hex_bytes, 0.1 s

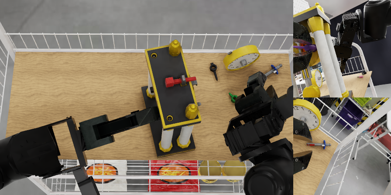R 267 962 395, 33 67 66, 56 42 -71, 19. L 39 861 296, 95 -4 30, -5 96 29, 13. Camera 1025, 0 94 35, 100 0 0

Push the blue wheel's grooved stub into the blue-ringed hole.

8057F6824800800800CB0800800800800800800FFF
